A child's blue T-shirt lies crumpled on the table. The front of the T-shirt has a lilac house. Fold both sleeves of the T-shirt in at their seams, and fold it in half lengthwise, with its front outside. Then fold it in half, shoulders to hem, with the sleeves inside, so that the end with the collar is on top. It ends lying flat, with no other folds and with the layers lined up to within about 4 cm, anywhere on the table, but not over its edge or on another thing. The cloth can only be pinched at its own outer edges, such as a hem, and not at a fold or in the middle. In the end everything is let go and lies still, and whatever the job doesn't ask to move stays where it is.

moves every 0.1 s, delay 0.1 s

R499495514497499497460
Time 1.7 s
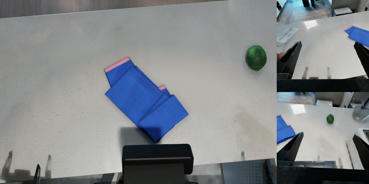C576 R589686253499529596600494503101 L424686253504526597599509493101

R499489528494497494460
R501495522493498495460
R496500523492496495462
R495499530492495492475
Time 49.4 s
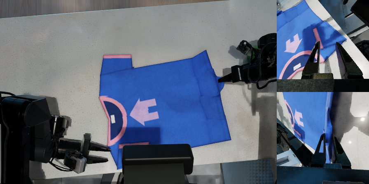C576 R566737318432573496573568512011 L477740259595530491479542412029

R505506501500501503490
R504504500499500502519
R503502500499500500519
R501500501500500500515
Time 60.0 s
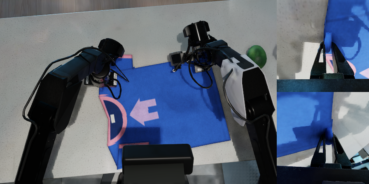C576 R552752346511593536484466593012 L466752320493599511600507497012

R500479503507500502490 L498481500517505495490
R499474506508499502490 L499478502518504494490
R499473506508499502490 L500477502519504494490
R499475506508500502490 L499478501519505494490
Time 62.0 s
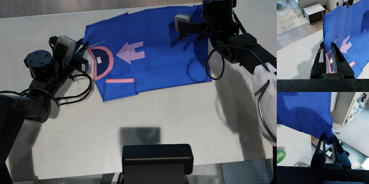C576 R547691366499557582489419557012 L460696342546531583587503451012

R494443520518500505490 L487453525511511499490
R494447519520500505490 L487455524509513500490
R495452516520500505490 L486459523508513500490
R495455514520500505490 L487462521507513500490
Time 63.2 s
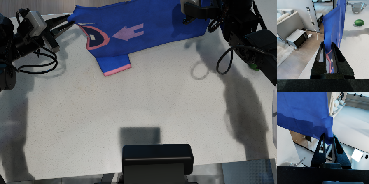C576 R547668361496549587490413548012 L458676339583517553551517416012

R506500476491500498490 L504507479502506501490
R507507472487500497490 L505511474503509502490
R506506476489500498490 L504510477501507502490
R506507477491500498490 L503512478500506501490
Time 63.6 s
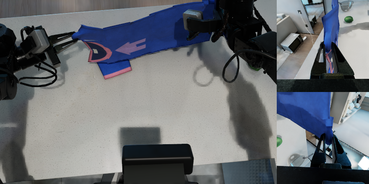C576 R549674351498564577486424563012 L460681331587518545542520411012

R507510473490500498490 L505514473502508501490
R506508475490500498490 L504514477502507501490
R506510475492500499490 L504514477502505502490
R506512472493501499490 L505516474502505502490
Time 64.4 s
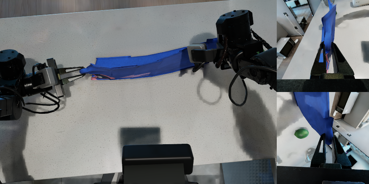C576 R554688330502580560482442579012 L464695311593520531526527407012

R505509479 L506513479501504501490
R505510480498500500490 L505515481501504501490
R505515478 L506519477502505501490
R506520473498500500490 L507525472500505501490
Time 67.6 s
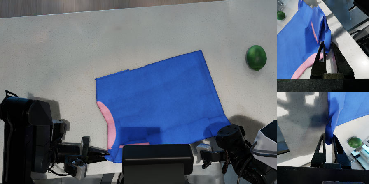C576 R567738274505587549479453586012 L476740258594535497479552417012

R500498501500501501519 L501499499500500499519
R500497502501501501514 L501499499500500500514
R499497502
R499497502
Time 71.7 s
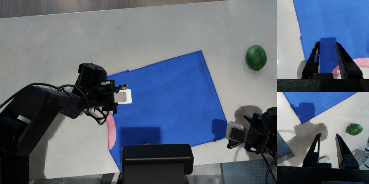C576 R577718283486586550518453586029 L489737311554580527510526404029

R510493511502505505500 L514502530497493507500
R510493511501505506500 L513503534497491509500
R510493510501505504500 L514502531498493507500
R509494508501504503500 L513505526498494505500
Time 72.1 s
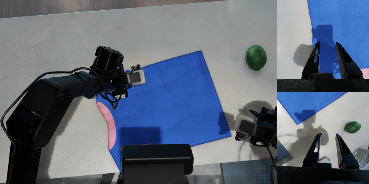C576 R580715287483584552526453584029 L493738322542586529518523404029

R506495506501503503500 L510507522498494505500
R505496505501503502500 L509508519498495505500
R504497505501502502500 L508507515498496504500
R503497504 L506505512499497503500
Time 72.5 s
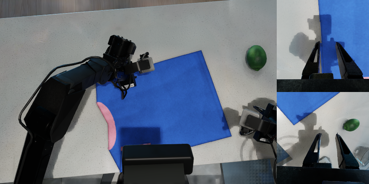C576 R582714288482583553531454583029 L496740329533590528524521405029

R503497503501501502500 L504505510500498502500
R503497503 L504505508500498502500
R504497504501502501500 L503505507499498502500
R503497504 L504506506499498502500
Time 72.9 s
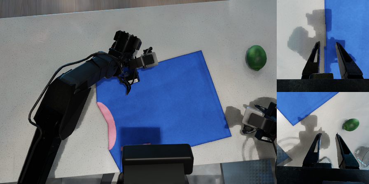C576 R583714289481582553533454583029 L497742332529591528526521406029

R502497504501501502500 L503505507
R502497503 L503505506499498501500
R503498502 L502504504
R501498501 L502502503
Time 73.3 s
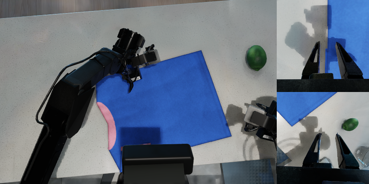C576 R584713290480582554534455582029 L498743334527592528529520406029

R501498501
R500498501
R500498501
R500498501
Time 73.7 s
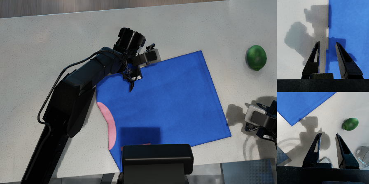C576 R584713290480582554534455582029 L498743334527592528529520406029

R500498501
R500498501
R501498501
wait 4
L500508499
L500514498
L499514498
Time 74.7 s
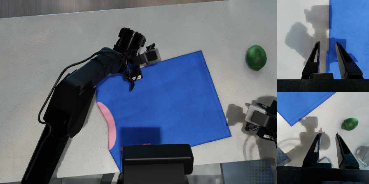C576 R584713290480582554535455582029 L498745335527592529529521407029

L498513498
L499509500
L499508500
L499509500
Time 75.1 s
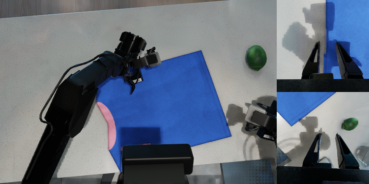C576 R584713290480582554535455582029 L499749334527592528529520406029

L498509500
L498508500
L498508501
L497507500500500501471
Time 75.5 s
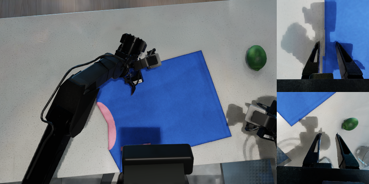C576 R584713290480582554535455582029 L499751334527592529529521407029

L497506500500500501471
L497506499499500501485
L497505499499500500489
L497505499499500500489
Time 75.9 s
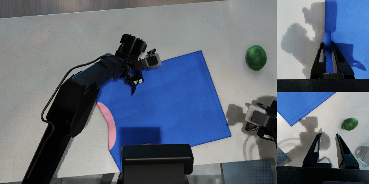C576 R584713290480582554535455582029 L499751334527592529529521407012

L496504499499500501489
L496504499
L496504499
L497505499
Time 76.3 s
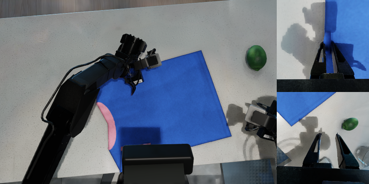C576 R584713290480582554535455582029 L499751334527592529529521407012

L497505499
L497505498
L496505498
L497504499
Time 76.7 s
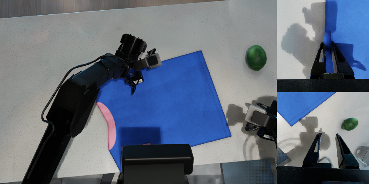C576 R584713290480582554535455582029 L499751334527592529529521407012

L497504499
L497505499
L497505498
L497505498
L497504499
L497504499
L497498498500500501490
L497491497501500501490
L498480496503500501490
L500471495504501501490
L504465493505501500490
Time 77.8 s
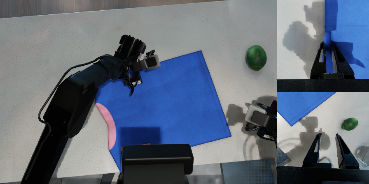C576 R584713290480582554535455582029 L498747332524592531528523407012

L505466490506500500490
L506472482506500501490
L508476477506501502490
L509482472508501502490
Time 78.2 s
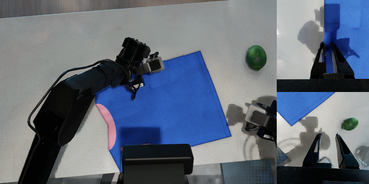C576 R584713290480582554535455582029 L500736327522590538527532409012

L509486471511501502490
L509493467513501504490
L510498466514501504490
L511505465513502504490
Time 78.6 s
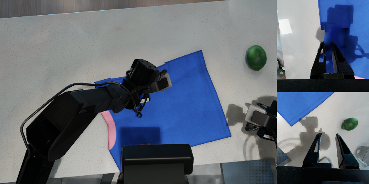C576 R584713290480582554535455582029 L503732316518581555527550418012

L508509469511502504490
L505508479507501502490
L504509483505501502490
L503508487506500502490
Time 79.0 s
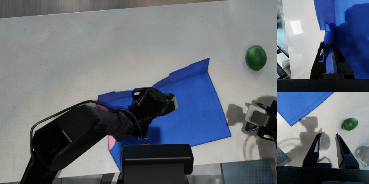C576 R584713290480582554535455582029 L506734308515574565524561425012

L504509486505501502490
L503509487503501501490
L502506491502501501490
L501505494502501501490
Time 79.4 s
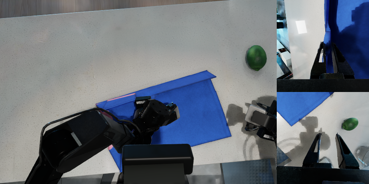C576 R584713290480582554535455582029 L507737304514571569522566428012

L502504494503500501490
L501505493503500501490
L502505492502501501490
L501504494
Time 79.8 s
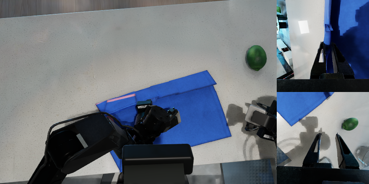C576 R584713290480582554535455582029 L508738301513569572521569430012

L501502497501500500519
L500500499501500500519
L499500500501500500514
hold
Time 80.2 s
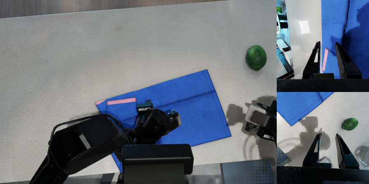C576 R584713290480582554535455582029 L508739301513568572521569431029

hold
hold
hold
hold
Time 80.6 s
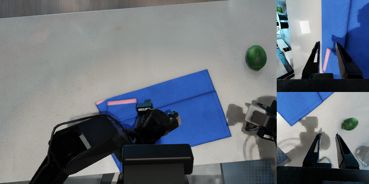C576 R584713290480582554535455582029 L508739301513568573521570431029

hold
hold
hold
hold
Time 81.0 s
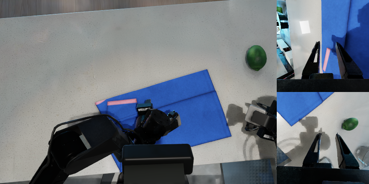C576 R584713290480582554535455582029 L508739301513568573521570431029

hold
L499483492
L497465485
L497470491497502499500
L495487501494502498500
L485505508489502499500
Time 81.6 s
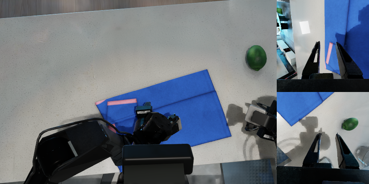C576 R584713290480582554535455582029 L507730297515571569520567428029

L480509510486503500500
L477505515485502499500
L478504516485502498500
L477506516485503499500
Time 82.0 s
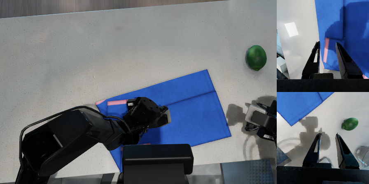C576 R584713290480582554535455582029 L499736299519584551515548414029

L479507513486502500500
L486504511491501500500
L490504509493501499500
L491505506492501499500
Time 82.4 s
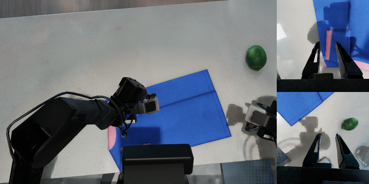C576 R584713290480582554535455582029 L493738303522591536512535407029

L490506506493501500500
L493505505494501500500
L495504504496500500500
L495503504496500500500
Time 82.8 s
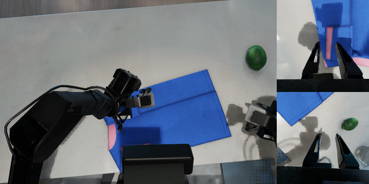C576 R584713290480582554535455582029 L490740304522593529511527404029

L494504503495501499500
L494505504495501499500
L495503503497500500500
L498501502
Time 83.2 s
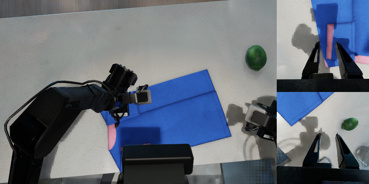C576 R584713290480582554535455582029 L489742305523595523510521403029

hold
hold
hold
hold
L500507500
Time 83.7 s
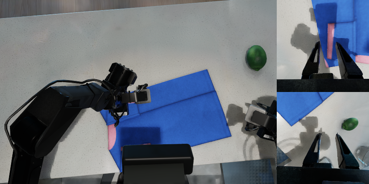C576 R584713290480582554535455582029 L489741305523595523510521403029

L501513500
L501513500
L501512499
L501510500
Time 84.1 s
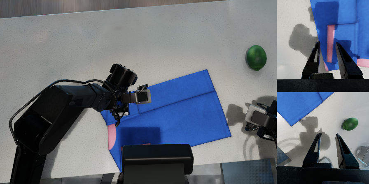C576 R584713290480582554535455582029 L489745306523595523510521403029

L500509500
L500509499
L500507499
L500507499
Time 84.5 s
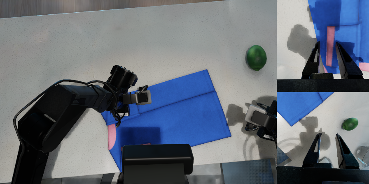C576 R584713290480582554535455582029 L489749306523595523510521403029

L500507500
L500505500500500500471
L500505500500500500471
L499504501500500500485
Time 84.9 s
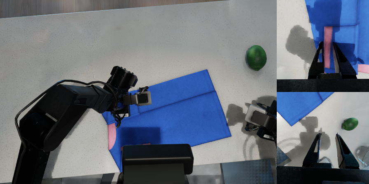C576 R584713290480582554535455582029 L490750306524594523510521403012

L499503499499500500489
L499503499499500501489
L498503499499500501489
L498504498
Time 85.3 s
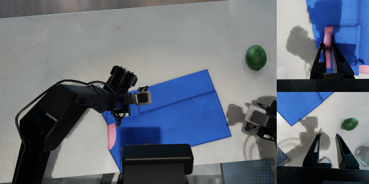C576 R584713290480582554535455582029 L490750306524594523510521403012

L498504498
L498504498
L498504498
L498504498
L498504498
L499503498
L499503499
L499502499
L499502499
L499502499
L499502499
L499502499
L499502499
L499502499
L500502499
L499502499
L499502499
L500492499500498504490
L501482497500496508490
L503465500501496510490
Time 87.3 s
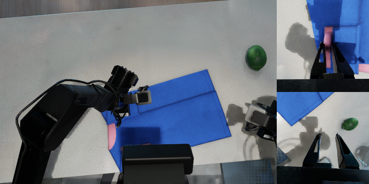C576 R584713290480582554535455582029 L487749305516596522512520403012

L508449505502496509490
L507437517504495505490
L505434523505495502490
L499444530506496501490
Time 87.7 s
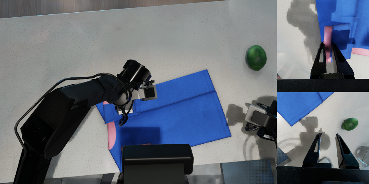C576 R584713290480582554535455582029 L487732308502598522515521403012

L496454536507498500490
L494471539507500499490
L491487540507501499490
L492495532506501499490
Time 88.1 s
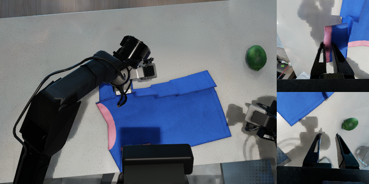C576 R584713290480582554535455582029 L485721322501595530515530406012

L492502530507502499490
L493505533508503498490
L494504527507502498490
L495512520506500499490
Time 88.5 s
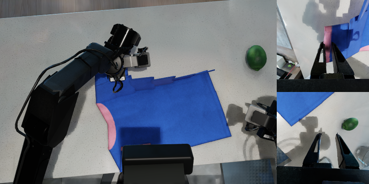C576 R584713290480582554535455582029 L481725333501593537511536407012

L498518518507500500490
L501523504507497502490
L503527489506493503490
L508518477508492502490
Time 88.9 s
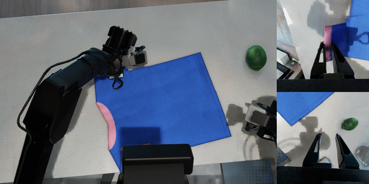C576 R584713290480582554535455582029 L479735336496589545515545412012

L513508475510494501490
L512501479508496501490
L510498484509497500490
L508498487510497500490
